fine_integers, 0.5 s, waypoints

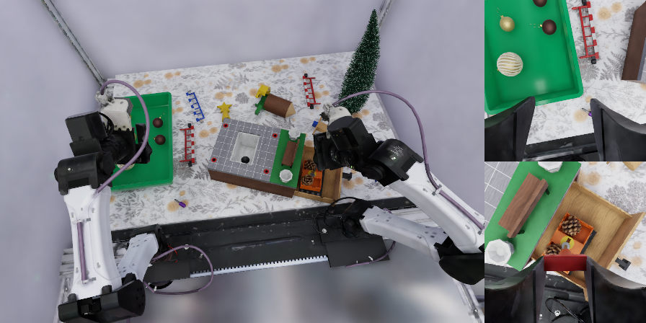R 178 -214 191, 66 14 -73, 18 -98 -3, 42. L 233 303 250, 73 -14 -66, -18 -98 1, 63. Camera -167 44 881, 46 -3 -89, -11 -99 -2
17759,-21350,19149,-28312,-2429,-11053,4196,23295,30342,25016,27784,-2424,12488,6339

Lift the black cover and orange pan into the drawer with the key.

17386,-21458,17497,-28547,-2694,-10721,0,23289,30378,25021,27764,-2575,12505,6406
